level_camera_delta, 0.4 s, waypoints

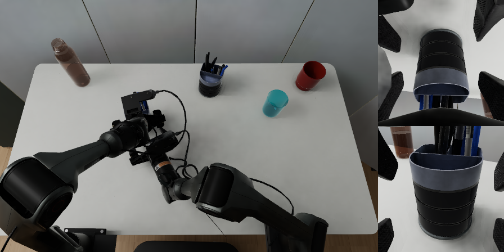R -142 812 317, -45 25 86, 89 1 46, 98. L -161 765 347, -15 85 51, -96 0 -28, 98. Camera 863, 0 92 40, 100 0 0

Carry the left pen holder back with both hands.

R494506504503502501501 L500500500500500500501
